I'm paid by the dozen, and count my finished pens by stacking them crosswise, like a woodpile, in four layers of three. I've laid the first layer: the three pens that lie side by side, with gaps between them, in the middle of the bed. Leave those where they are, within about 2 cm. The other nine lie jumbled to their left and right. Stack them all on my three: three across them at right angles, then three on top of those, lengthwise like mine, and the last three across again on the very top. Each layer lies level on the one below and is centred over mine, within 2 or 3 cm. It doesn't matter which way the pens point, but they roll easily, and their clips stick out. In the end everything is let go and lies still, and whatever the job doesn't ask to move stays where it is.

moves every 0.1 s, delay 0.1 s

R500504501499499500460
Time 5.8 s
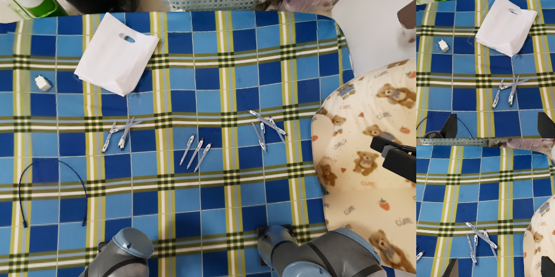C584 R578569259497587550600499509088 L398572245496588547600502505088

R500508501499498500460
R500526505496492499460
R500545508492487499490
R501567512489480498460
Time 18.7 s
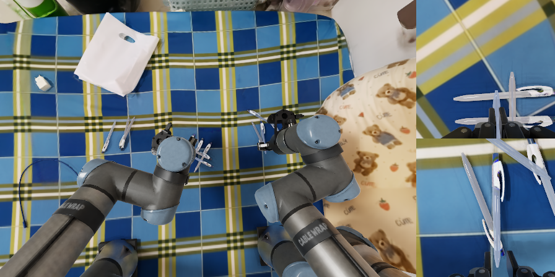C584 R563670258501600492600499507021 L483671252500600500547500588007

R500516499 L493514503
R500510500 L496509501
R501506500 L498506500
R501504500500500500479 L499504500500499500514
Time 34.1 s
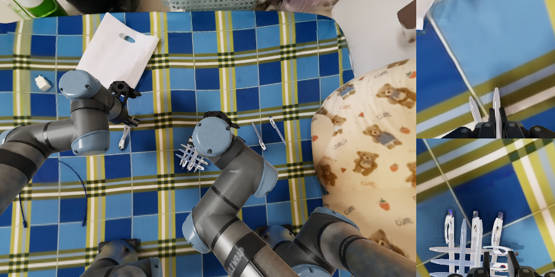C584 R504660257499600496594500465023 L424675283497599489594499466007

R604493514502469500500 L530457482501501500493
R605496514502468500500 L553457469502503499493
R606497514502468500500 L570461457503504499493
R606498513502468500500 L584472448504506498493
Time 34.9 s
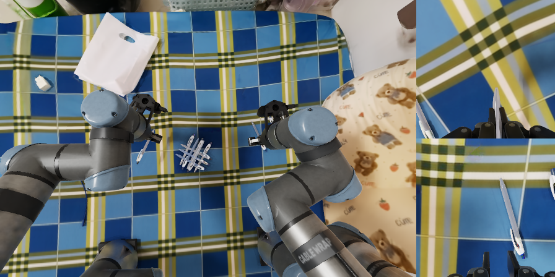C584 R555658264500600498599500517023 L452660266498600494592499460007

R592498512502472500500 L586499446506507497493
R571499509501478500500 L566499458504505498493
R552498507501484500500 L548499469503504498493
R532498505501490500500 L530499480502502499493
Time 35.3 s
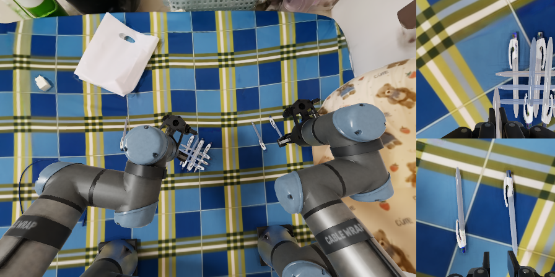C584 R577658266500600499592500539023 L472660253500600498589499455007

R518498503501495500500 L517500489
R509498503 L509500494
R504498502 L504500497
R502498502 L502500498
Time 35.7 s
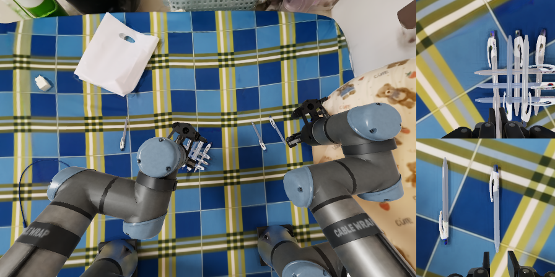C584 R582658267500600500589500545023 L478660250500600499589499454007

R501498502
R500498502
hold
hold
hold
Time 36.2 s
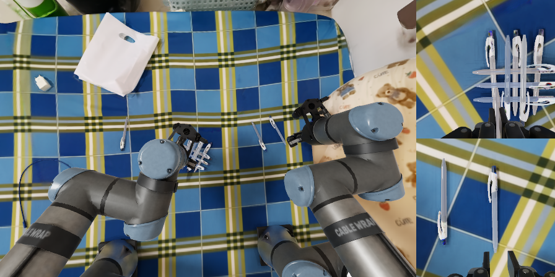C584 R583658267500600500589500545023 L478660249500600500589499454007

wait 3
R499508501 L501505505
R498516503 L503510508
R494530511 L511520523499500501493
R491542518 L518527537
R490547521 L521531542498500501493
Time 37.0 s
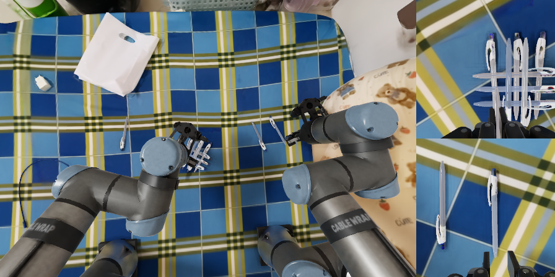C584 R582660269500600501589500545023 L479662251500600499589499454007

R490549521 L521533544
R492542516 L516530533
R495534511 L510526522
R497524506 L506520513
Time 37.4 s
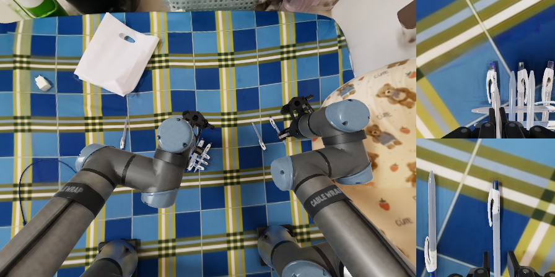C584 R580671273500600500589500545023 L484669261500600498589499454007

R498517503 L503514507
R499511501 L502509504
R500508499 L501506502
R500505499499500500478 L500503501500500500514
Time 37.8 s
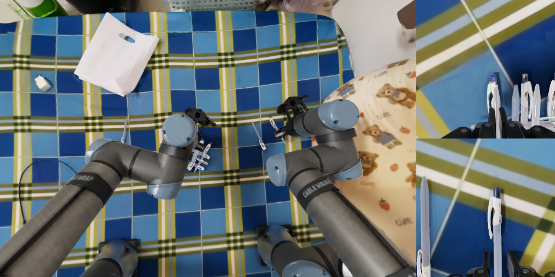C584 R579675275500600501589500545023 L485673263500600498589499454007

R500503498499500500478 L500502501500500500508
R501500498499500500478 L500498500500500500508
R500496499 L500496500500500500508
R499483499499500500493 L498485500
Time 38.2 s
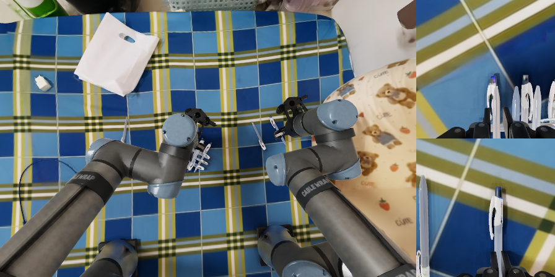C584 R579676275500600500589500545008 L485673263500600498589499454017

R497471498500500500494 L497474500
R481459494500498500494 L483464500500499500507
R466451489500497500494 L469457500500498500507
R442452482500492500494 L446458500500495500507
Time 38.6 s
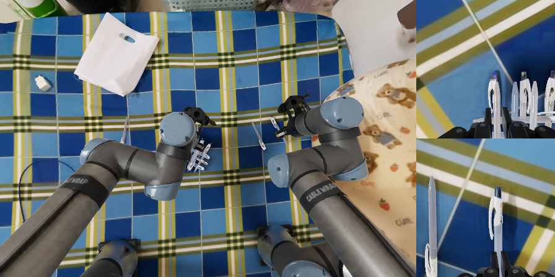C584 R578670274500600500589500545007 L484668263500600498589499454015

R423455475500487500494 L428461499500493500507
R408467470501483500494 L413472498500490500500
R399478467501479500494 L405481497501488500500
R395488464500477500494 L400489497501486500500
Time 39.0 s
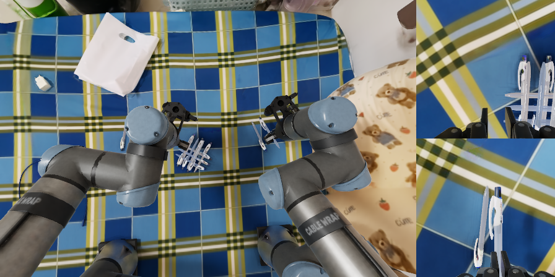C584 R561660269500600500585500553007 L468659264500600498591499459023

R393494463500476500494 L398495496501485500500
R391498462500476500494 L397498496501485500500
R391499462500476500494 L397499497501485500500
R390500462500476500494 L404499497501486500500
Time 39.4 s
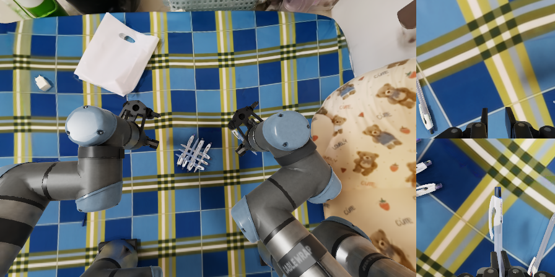C584 R535657261500600500573500569007 L444657264500600499595499470023

R390500463500476500494 L411500497501487500500
R397500465500477500494 L431500497501490500500
R404500467500478500494 L450500498500493500500
R426500474500483500494 L469500498500496500500
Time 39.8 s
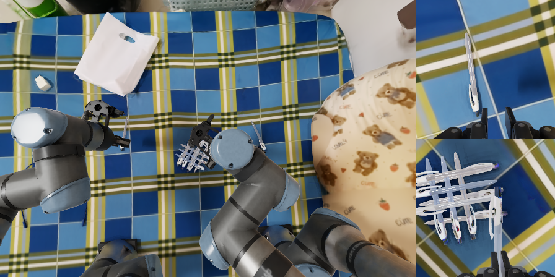C584 R509657253500600500558500582007 L423657263501600500598499481023

R446501481500488500494 L483499499
R466501488500493500494 L491499499
R481501493500496500494 L496500499
R490500497 L498500499
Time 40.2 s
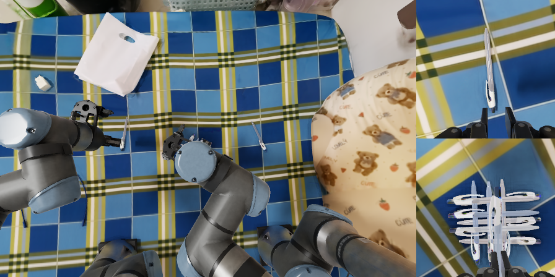C584 R494657248500600500548500588007 L417657263501600500599499483023

R495500499
R498500500
hold
hold
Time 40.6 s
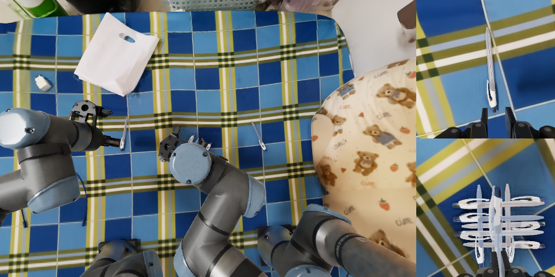C584 R492657248500600500547500588007 L417657263501600500599499483023

hold
R499506501 L500508503
R498511501 L500515507500499500500
R494520503 L501529520500497500500
R490527505 L502540532499495500500
R489532505 L503545537499494500500
R489533506 L503547539499494500500
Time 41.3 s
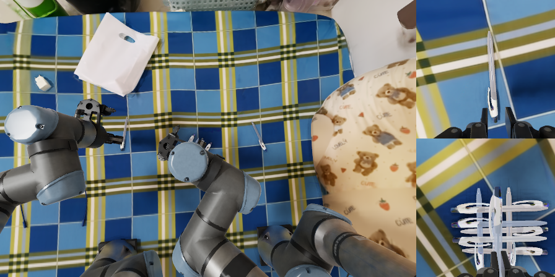C584 R490661248500600500547500588007 L417663266501600499599499485023

R492530504 L503540529499495500500
R495526503 L502533520500497500500
R498519501 L501523512
R500514500 L501516507
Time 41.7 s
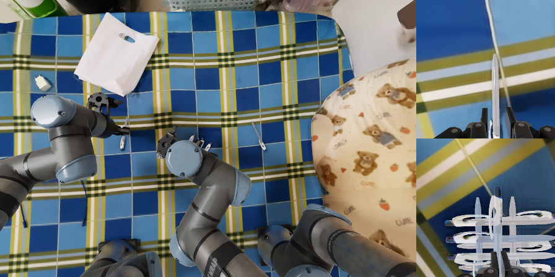C584 R488668250500600500547500589007 L418673274501600498599499489023

R501509500 L501510504
R501506499 L501506503
R501504499500500500514 L501503502500500500478
R501502499500500500509 L501502501500500500478
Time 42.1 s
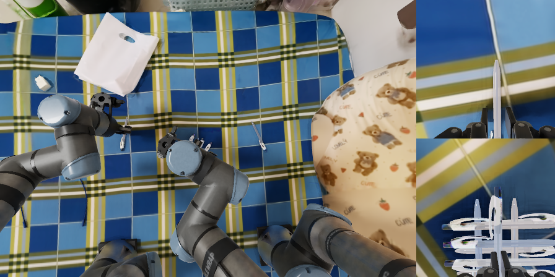C584 R488671250500600500547500589007 L418676275501600499599499490023

R501499499500500500509 L501498501500500500478
R501497499500500500509 L501495501
R503488500 L502482500500500500492
R504480500 L504470500500500500493
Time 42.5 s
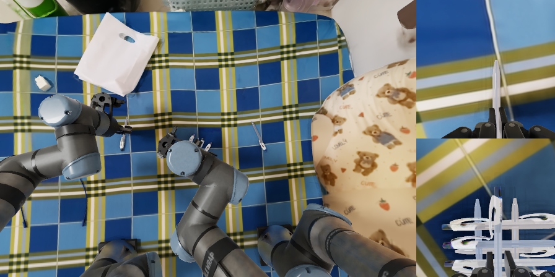C584 R488671250500600500546500589016 L418676275501600498599499490007

R519472503500502501507 L519458495500496500493
R534466506500504501507 L534451491500492500493
R559467511500511501507 L559452484500481500493
R580470513500517500507 L579455479501471500493
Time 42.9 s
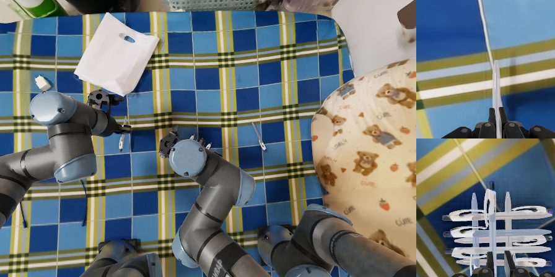C584 R492665250500600500548500588019 L422667274501600498600499493007

R595478515500523500500 L595467474501461500493
R604485516500527500500 L605477471501453500493
R609492516500530500500 L610487468501448500493
R611496516500531500500 L612493467500446500493
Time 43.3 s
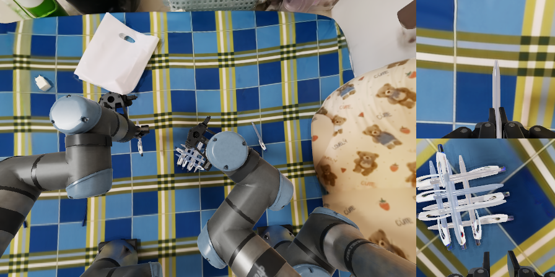C584 R512659254500600500562500579023 L443658268501600499598499522007

R612498516500532499500 L613497466500445500493
R612499516500532499500 L613498466500444500493
R606499515500530499500 L606499469500447501493
R599500514500528500500 L599500471500451501493
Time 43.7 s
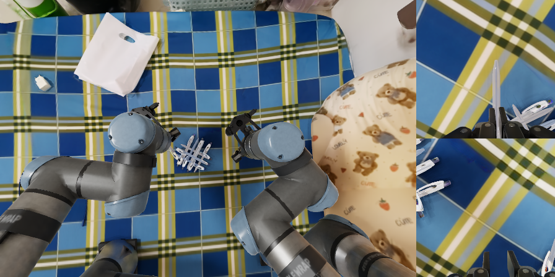C584 R539659258500600500580500560023 L469657260501600500578499563007

R576500510500522500500 L576500477500462501493
R556500507500516500500 L555500483501472500493
R535500503500510500500 L534500490501483500493
R520500501500506500500 L519500494501490500493
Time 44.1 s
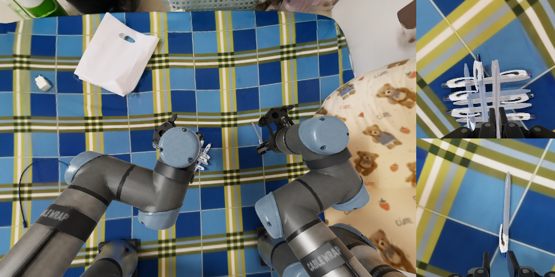C584 R558659261500600500590499544023 L489657254500600500552500585007

R511500500500503500500 L510500498500495500493
R505499500 L505500500
R503499500 L503499500
hold
